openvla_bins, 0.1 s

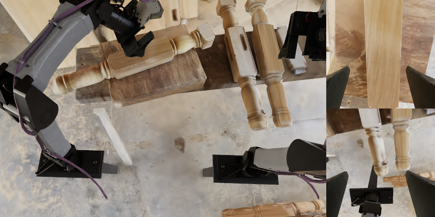R 352 -140 560, 1 -20 98, 100 6 0, 87. L -83 -216 700, 53 4 85, 37 89 -27, 87. Camera 815, 1 -30 -95

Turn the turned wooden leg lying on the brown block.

128 128 128 128 128 128 255 128 130 134 128 128 127 255
